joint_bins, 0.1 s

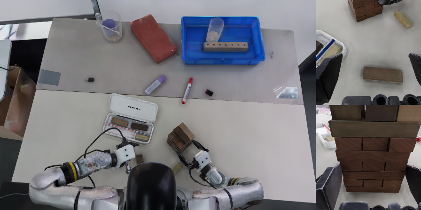R joints -29 -66 100 8 41 -66 -23, 227 -115 35, 75 64 -15, 65 -76 -1, 70. L joints -40 91 -71 -42 -54 5 -11, 179 60 77, 24 -77 -59, -95 -30 0, 80. Camera -16 -16 1086, 37 1 -93, 1 -100 0

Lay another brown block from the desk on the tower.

128 128 128 128 128 128 128 178 129 127 126 132 133 125 123 255
